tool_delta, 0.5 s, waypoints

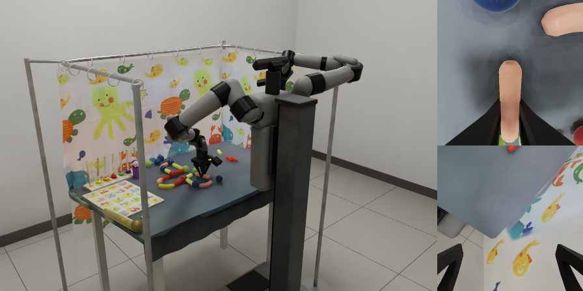R 276 461 1879, -19 96 22, 18 -18 97, 89. L -82 800 1770, 0 100 0, -57 0 -82, 17. Camera 821, 0 34 94, 100 0 0

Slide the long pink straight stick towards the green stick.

L500499503500499500520
